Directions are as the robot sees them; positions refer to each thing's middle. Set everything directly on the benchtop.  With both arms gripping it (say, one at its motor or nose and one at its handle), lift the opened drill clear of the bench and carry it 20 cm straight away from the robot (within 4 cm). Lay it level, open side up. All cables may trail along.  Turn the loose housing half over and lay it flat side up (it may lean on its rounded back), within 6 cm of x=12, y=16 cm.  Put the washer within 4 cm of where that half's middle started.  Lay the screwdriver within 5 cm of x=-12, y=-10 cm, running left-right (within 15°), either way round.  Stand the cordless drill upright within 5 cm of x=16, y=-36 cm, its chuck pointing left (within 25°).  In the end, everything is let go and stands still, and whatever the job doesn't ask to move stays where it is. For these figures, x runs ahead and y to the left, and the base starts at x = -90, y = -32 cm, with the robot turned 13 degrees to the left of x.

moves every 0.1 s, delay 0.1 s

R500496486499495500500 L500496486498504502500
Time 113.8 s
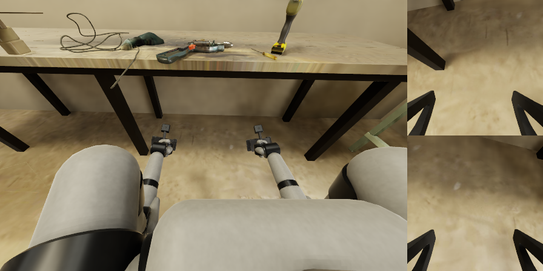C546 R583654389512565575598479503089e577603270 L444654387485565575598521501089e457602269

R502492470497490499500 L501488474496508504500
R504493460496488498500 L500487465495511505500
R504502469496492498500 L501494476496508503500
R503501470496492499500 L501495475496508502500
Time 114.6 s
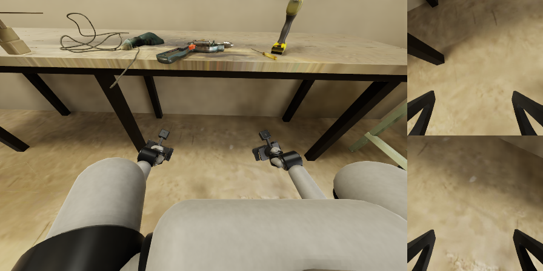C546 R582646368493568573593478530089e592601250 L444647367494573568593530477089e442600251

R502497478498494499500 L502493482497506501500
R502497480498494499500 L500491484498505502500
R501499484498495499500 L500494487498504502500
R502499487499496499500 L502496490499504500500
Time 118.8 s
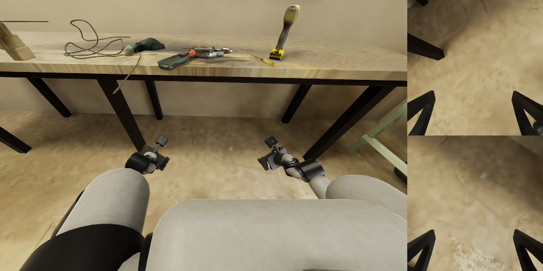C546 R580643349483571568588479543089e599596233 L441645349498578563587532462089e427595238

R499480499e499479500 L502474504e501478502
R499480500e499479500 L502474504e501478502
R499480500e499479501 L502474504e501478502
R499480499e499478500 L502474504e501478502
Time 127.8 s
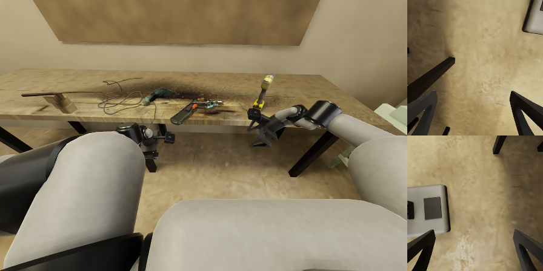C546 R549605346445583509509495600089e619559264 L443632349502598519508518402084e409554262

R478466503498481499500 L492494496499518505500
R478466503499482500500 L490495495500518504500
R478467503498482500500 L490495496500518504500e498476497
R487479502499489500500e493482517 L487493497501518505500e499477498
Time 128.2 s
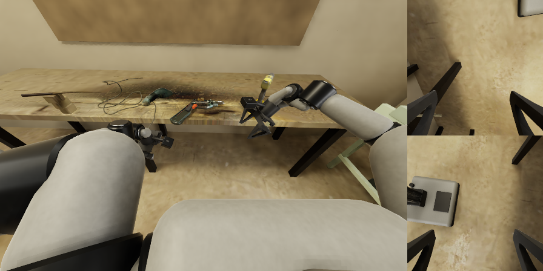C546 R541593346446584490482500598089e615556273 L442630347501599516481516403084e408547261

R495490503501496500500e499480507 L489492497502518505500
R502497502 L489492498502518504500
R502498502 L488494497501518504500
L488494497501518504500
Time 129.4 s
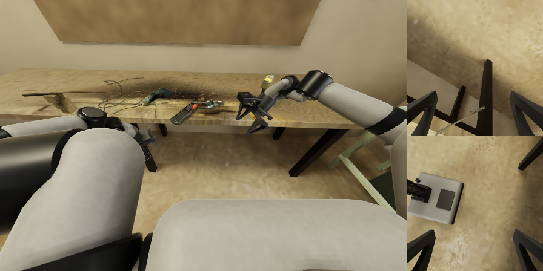C546 R539590346447584486475500597089e614549277 L433623343503598520415513448084e407535259

R500498501e500489500 L490495496501518504500
R501497501 L490495496501518504500
R502497502 L490496496501518504500
R501498501 L491496495500518503500
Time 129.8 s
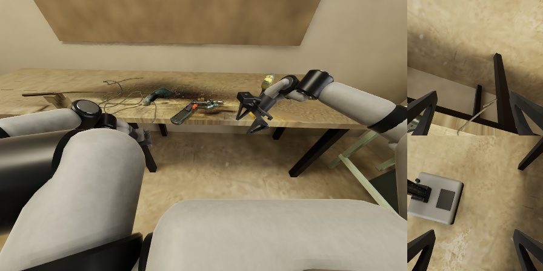C546 R539590346447584486475500597089e614547277 L431620342504598522404510473084e407535259

R501498501 L490496495500518504500
R501498501 L491496496501518504500
R500498501 L493497495500518503500
R500498501 L497500495499511502500
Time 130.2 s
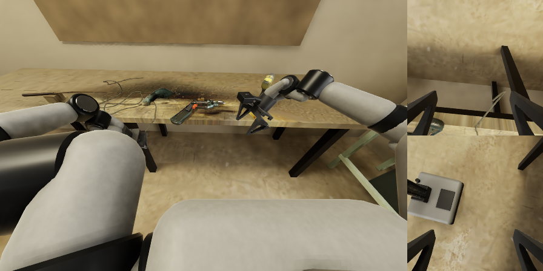C546 R539590346447584486475500597089e614546277 L427618341505597522400505499084e407535259

R501498501e500491500 L496499497500509502500
Re500491500 L496499496500513502500
R501498501 L495498496500512502500
R500498502 L494499495500512503500
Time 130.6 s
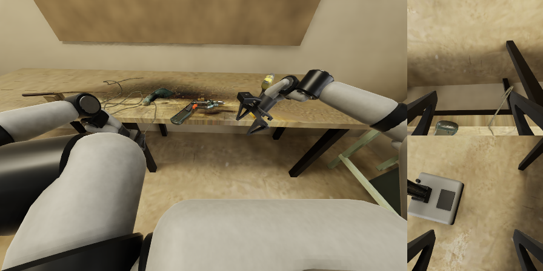C546 R539590346447584486475500597089e614545277 L426617340506597522401503516084e407535259

R500498501 L494498495500514503500
L494498496500511503500
R500498501 L497500497500505502500
R500498501 L499501497
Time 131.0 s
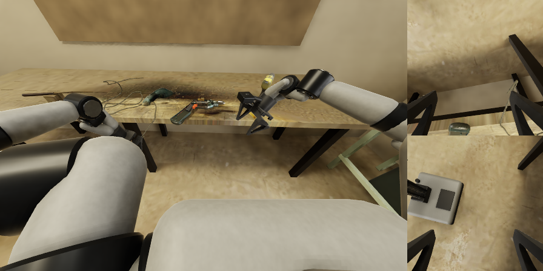C546 R539590346447584486476500597089e614545277 L424616339506597521405499531084e407534259

R500498501
hold
R500498501
R500498501
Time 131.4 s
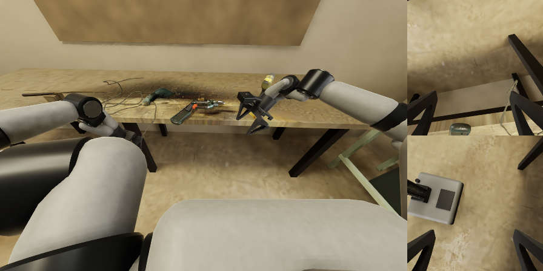C546 R539590346447584487476500597089e614545277 L424616339506597522405499532084e407533259

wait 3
B505501501
B510502501
B514503500
B518504500
B519504500
B519504500
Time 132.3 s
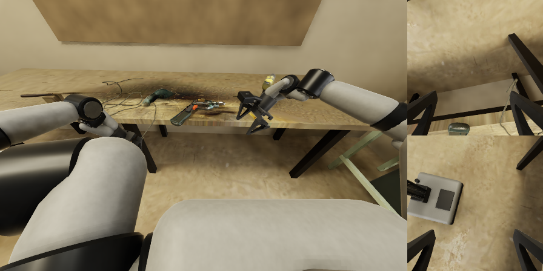C546 R545588349447584487477500597089e620542278 L430614342506597521406499533084e413531262

B519505500
B519505500
B519505500
B519504500
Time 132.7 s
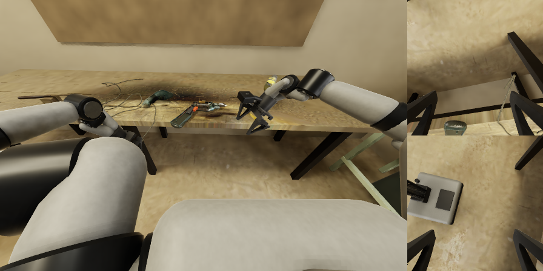C546 R540590349447584486474500597089e616544280 L425615339506597522405499531084e409533258

B519504500
B518504500
B518504500
B518505500
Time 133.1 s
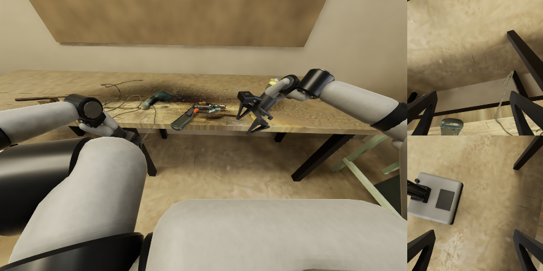C546 R544593346447584487476500597089e618547277 L429619339506597522405499533084e411537259

B519505500
B519505500
B519504500
B519504500
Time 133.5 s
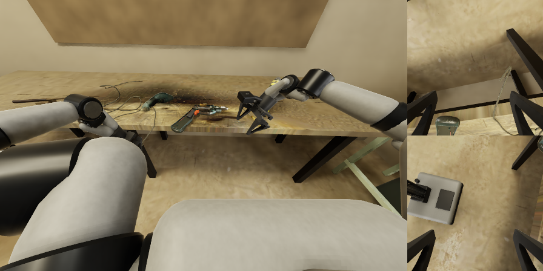C546 R540590349447584487476500597089e615545279 L425616341506597522405499532084e408534261

B519504500
B519504500
B519505500
B519505500
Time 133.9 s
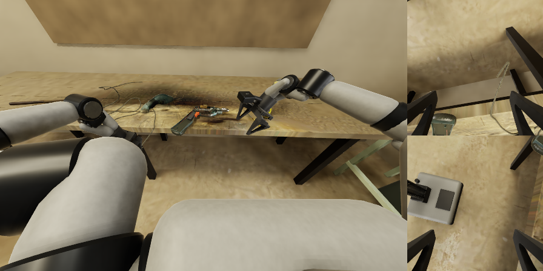C546 R534586348447584487476500597089e609541279 L419612341506597522405499532084e402530261

B519505500
B519504500
B519504500
B519504500
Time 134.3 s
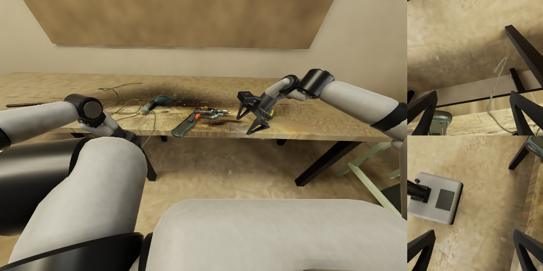C546 R536590347447584487475500597089e611544277 L421615339506597522405499532084e404533258

B518504500
B518505500
B518505500
B519505500
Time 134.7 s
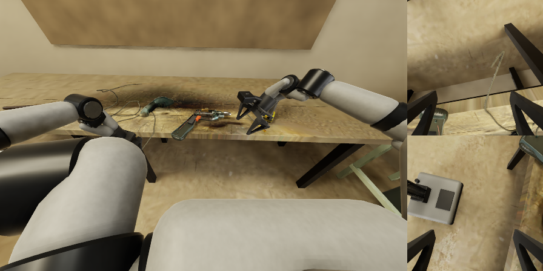C546 R537587345447584487476500597089e612542275 L422613338506597522406499533084e405531258

B519505500
B519504500
B519504500
B519504500
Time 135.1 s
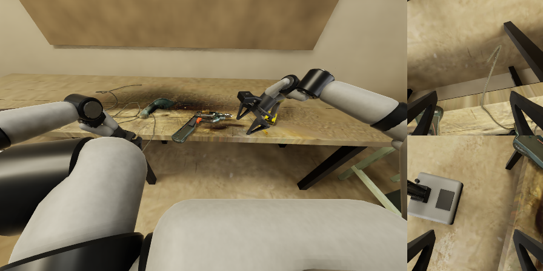C545 R539586350447584486474500596089e615541281 L424612339505597522405499530084e409530259

B519504500
B519505500
B519505500
B519505500
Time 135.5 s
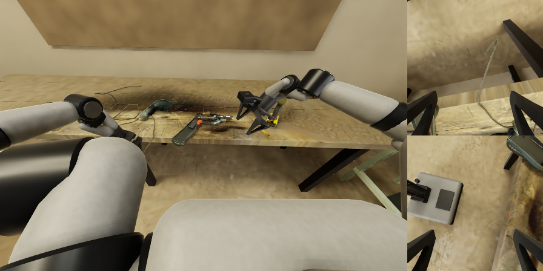C546 R537588345447584487476500597089e612542275 L422613337506597522405499532084e405531257

B519504500
B519504500
B518504500
B518504500
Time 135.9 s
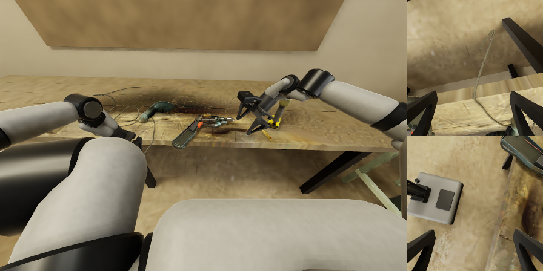C546 R537590348447584486475500597089e612544278 L422616339506597522405499532084e405533259

B518505500
B519505500
B519505500
B519504500
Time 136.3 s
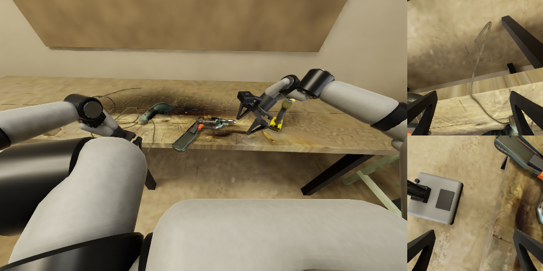C546 R538589352447584487476500597089e613544282 L423615344506597522405499532084e406533264

B519504500
B519504500
B519504500
B519505500
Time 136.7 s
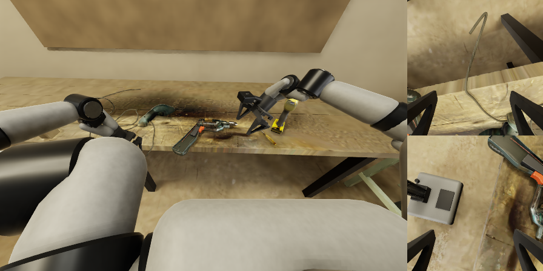C547 R538588344447584486475500597089e613543274 L423614336506597522405499532084e406532255

B519505500
B519505500
B519504500
B519504500
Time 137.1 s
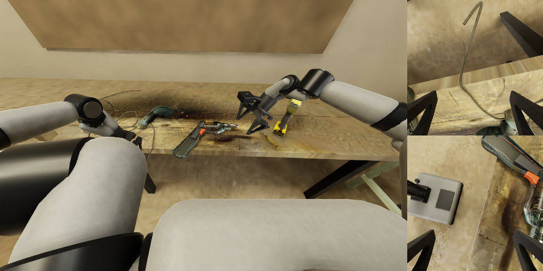C546 R539588350447584486474500597089e615542281 L424614341506597522405499531084e408532260

B518504500
B518504500
B518505500
B519505500
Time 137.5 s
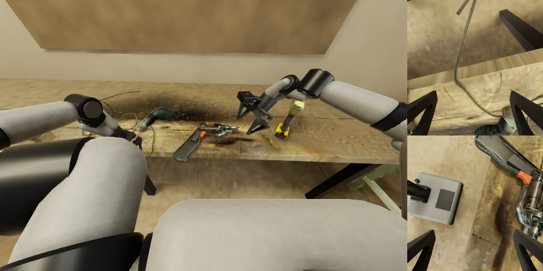C546 R538593349447584487476500597089e613547280 L423619341506597522405499532084e406536261

B519505500
B519504500
B519504500
B519504500
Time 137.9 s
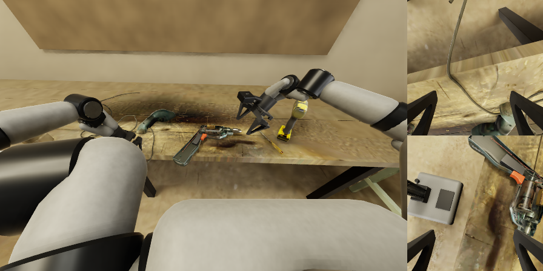C546 R540588348447584487475500597089e615543279 L425614340506597522405499532084e408532260

B519504500
B519505500
B519505500
B519505500
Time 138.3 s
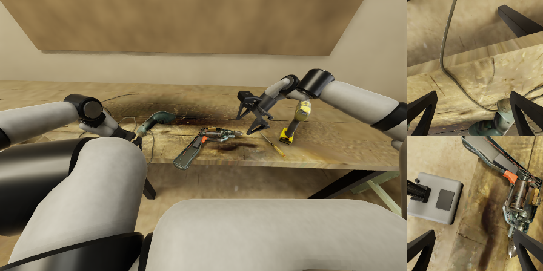C546 R536593346447584487475500597089e611548276 L421619338506597522405499532084e405537258

B519504500
B519504500
B519504500
B519504500
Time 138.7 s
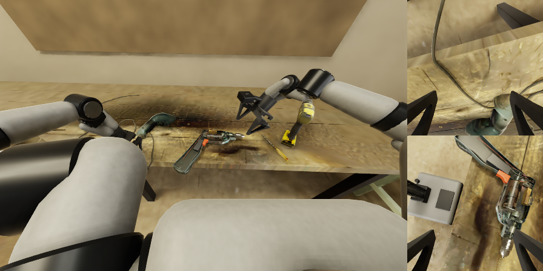C546 R538587348447584486475500597089e614542279 L423613339506597522405499531084e407531259

B518505500
B518505500
B518505500
B519504500
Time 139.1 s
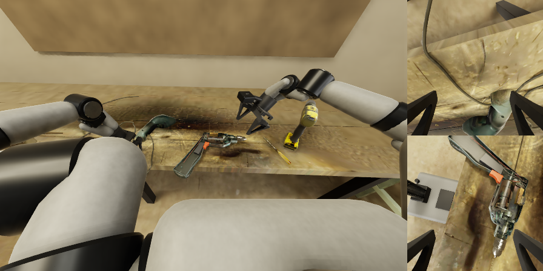C546 R540592347447584486475500597089e616546278 L425618339506597522405499532084e409535258

B519504500
B519504500
B519504500
B519504500
